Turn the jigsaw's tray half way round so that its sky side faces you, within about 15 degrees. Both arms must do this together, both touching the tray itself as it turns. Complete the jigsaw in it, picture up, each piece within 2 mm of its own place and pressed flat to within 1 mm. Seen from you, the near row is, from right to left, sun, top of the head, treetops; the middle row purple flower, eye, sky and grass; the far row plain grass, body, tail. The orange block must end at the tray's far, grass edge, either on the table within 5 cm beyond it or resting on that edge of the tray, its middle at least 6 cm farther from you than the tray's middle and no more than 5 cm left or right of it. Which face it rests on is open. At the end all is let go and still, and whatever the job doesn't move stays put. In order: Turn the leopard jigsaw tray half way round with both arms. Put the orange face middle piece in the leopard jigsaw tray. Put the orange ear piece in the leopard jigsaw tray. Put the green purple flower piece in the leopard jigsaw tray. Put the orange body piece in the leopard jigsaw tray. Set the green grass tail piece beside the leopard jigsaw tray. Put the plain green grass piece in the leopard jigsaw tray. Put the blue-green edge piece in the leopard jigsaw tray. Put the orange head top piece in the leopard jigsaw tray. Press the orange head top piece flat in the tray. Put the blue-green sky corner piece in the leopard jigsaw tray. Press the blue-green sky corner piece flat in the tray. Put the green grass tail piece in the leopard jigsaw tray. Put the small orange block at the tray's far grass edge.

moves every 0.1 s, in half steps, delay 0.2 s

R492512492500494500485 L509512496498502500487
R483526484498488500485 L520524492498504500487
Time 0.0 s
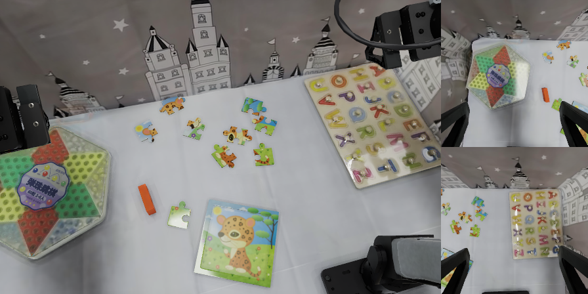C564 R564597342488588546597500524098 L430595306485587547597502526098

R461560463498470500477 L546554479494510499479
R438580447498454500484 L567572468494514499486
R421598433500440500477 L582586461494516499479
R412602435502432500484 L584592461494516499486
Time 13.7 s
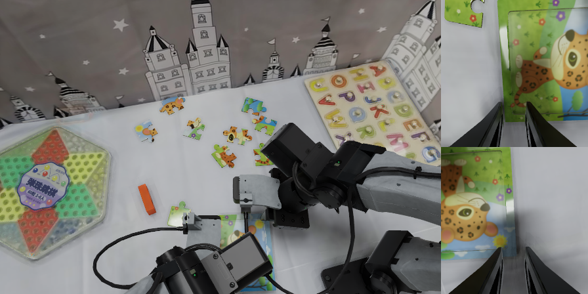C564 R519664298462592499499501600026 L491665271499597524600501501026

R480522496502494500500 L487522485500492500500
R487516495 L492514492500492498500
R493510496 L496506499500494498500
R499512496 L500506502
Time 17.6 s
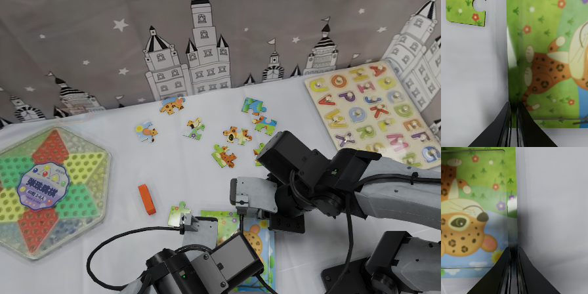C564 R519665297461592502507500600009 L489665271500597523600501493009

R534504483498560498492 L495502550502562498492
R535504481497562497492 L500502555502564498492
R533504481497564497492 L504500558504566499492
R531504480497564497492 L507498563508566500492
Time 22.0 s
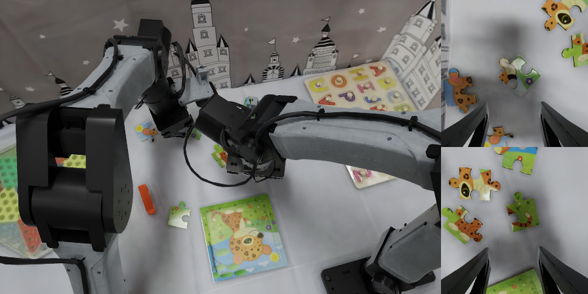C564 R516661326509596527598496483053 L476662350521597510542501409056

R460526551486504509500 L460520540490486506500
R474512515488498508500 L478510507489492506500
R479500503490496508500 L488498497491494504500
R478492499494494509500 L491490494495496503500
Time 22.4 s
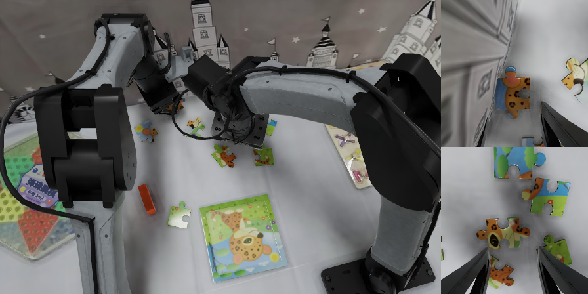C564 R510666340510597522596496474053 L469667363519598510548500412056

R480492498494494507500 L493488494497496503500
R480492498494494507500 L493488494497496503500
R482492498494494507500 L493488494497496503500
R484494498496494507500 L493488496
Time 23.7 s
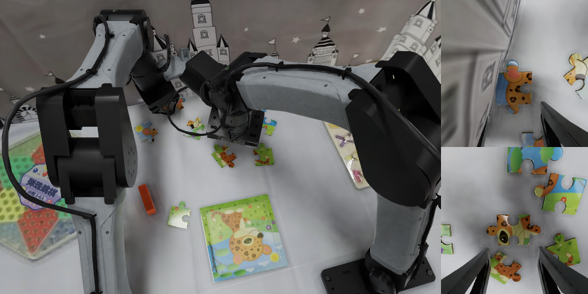C564 R507665340505598518597499477053 L467666363517598507550498414056

R501528504 L486462472496426507500
R502526500 L482466463496406509500
R504524499 L481474465496394509500
R507520497 L480484471496386509500
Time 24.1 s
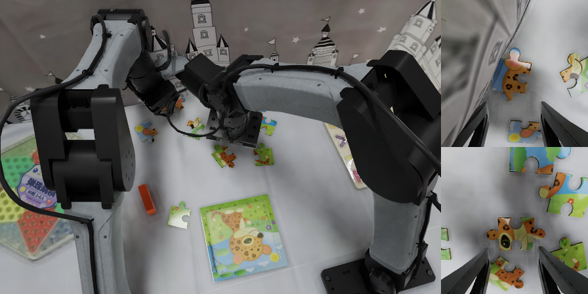C564 R507668341506598518597499477053 L465664359512599506570496428056

R507518497 L478488471494380509500
R509516496 L478488469494378507500
R509514496 L479486465493378505500
R510512494 L482496461493382503500
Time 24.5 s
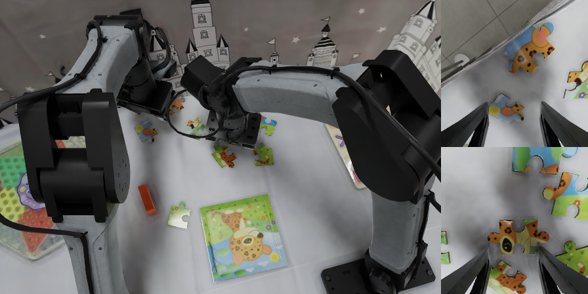C564 R506669341505598519597499477053 L461663353504600504597497475056

R509512496 L482506459491386502500
R509512496 L483516466491408502500
R507510495 L483518476496428501500
R504504499 L488510487500456502500
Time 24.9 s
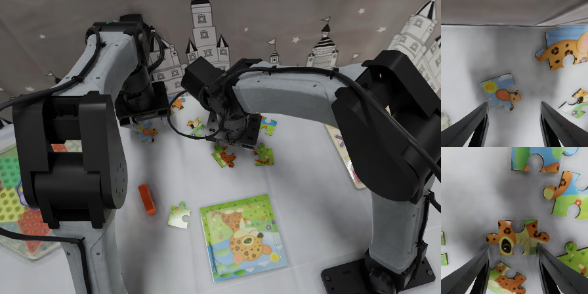C564 R507670341505598519597499477053 L460665347501600498595499530056

R504504501 L495504495503474503500
R502504500 L498494502505488503500
R502504500 L499492504505494503500
R502504500 L500490502
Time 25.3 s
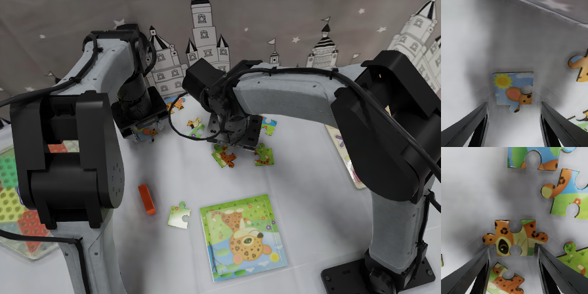C564 R507670341506598518597499477053 L458667344502600495586501551056

R502504500 L500490502
R502504500 L498490500
R502504500 L500492500
R502504500 L500496500
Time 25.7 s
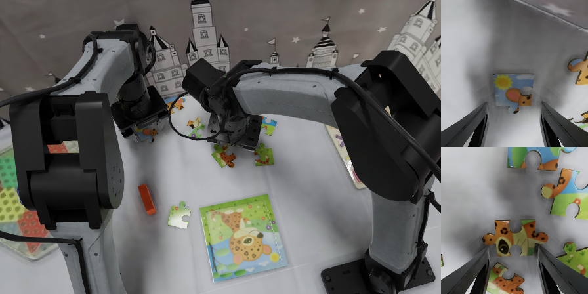C564 R507670341506598518597499477053 L458667344501600496585501553056

R502504500
R502504500
R502504498
R502504498500502500472
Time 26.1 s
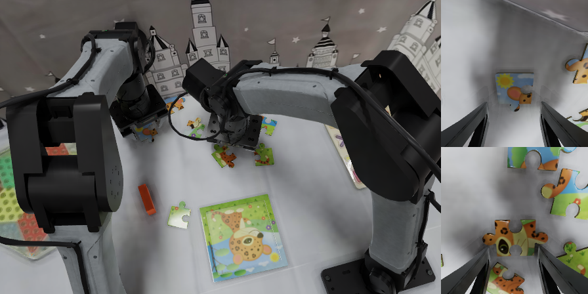C564 R507670341506598518597499477053 L457666345500600498585501553056

R502502500500502500472
R504502499500502500485
R507502497500502498489
R507484497500502498489
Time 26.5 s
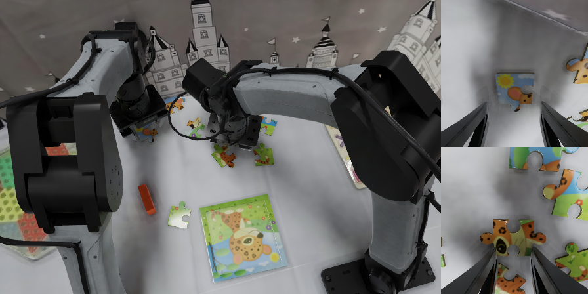C564 R507670341505598519597500477038 L457666345500600498585501553056

R505464497500502498489
R505442495500498498490
R506422491500494498490
R502424480503472503490
R499434467505450505490
R503452441503422505490
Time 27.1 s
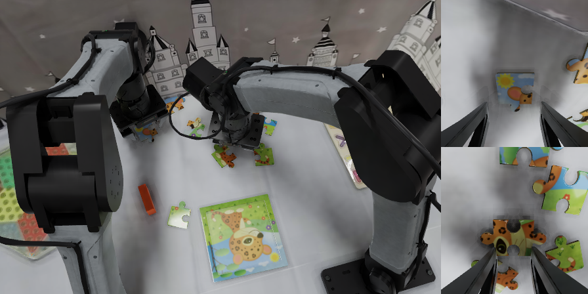C564 R509668339508598516597496478038 L457666345500600498585501553056

R503472423502402502490
R494478415503388505490
R485476419504380509490
R482472422506378511490
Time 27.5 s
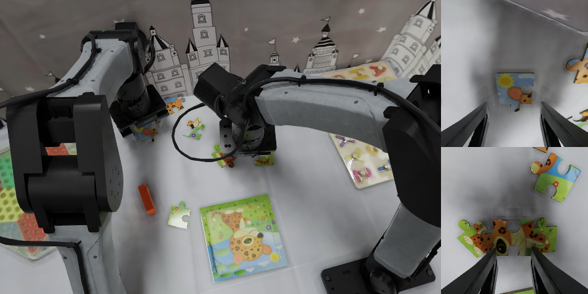C564 R513664330503599516599496511038 L457666345500600498585501553056

R482474424503376513490
R483476420504376511490
R486478417504376511490
R486480413502376511490
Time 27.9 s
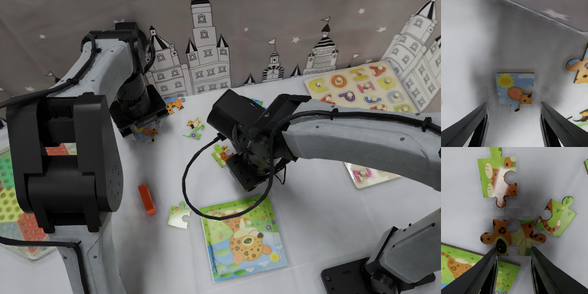C564 R515663316493599513578498562038 L457666345500600498585501553056

R491480412502376511490
R492492414500380510490
R495504413500382510490
R495512429498406508490
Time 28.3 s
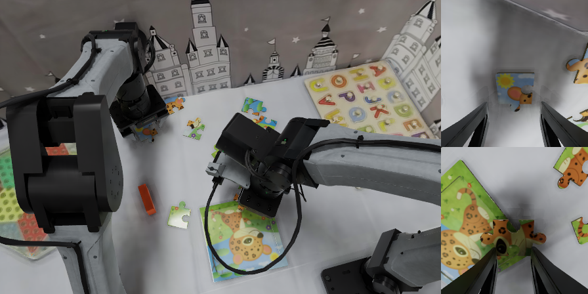C564 R515662304486599505531499595038 L457666345500600498585501553056

R489514446500426510490
R483504467501454513490
R478498479501472513490
R477492485499484512490
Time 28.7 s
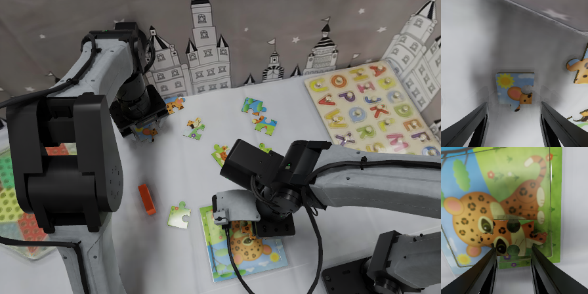C564 R517667294487599497488501599038 L457666345500600498585501553056

R478488489499490512490
R482488490498492510490
R486488491498492508490
R486488491498492508490
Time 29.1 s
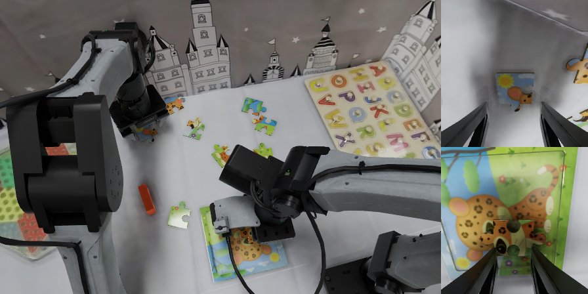C564 R516667293485599497482500598038 L457666345500600498585501553056

R486488491498494508490
R486488491498494508490
R489488495499496506490
R492490498
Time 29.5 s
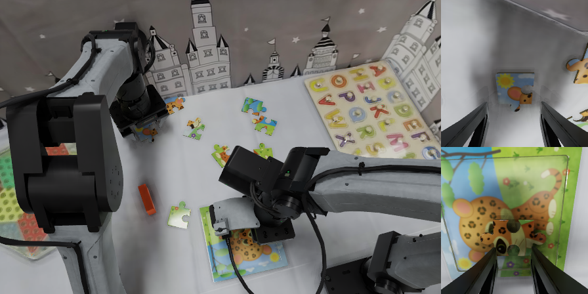C564 R516667292484599496480501598038 L457666345500600498585501553056

R494494501
R495494503
R495496503
R495496503
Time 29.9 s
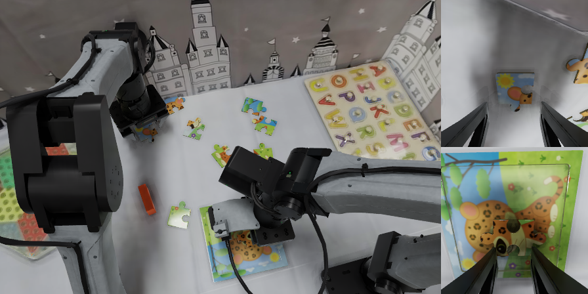C564 R515667291482598495478501598038 L457666345500600498585501553056

R497496503
hold
hold
hold
hold
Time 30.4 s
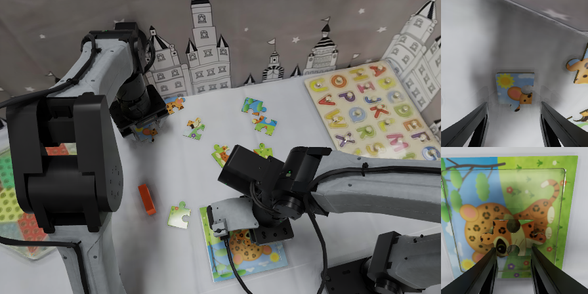C564 R514666291482598495478501598038 L457666345500600498585501553056

R499504496
R497506493
R496508491500498500490
R494512490
R494514490
R496516491500500498490
R499516494
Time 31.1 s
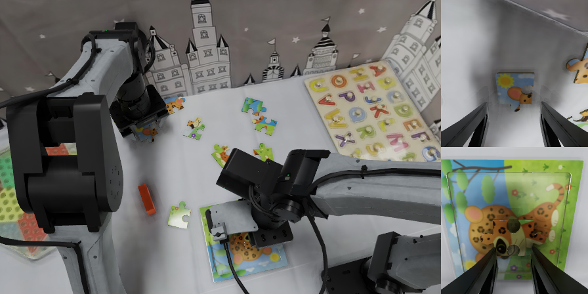C564 R514666290482598495476501597038 L457666345500600498585501553056

R505516497
R506516499
R506516499
R506514499
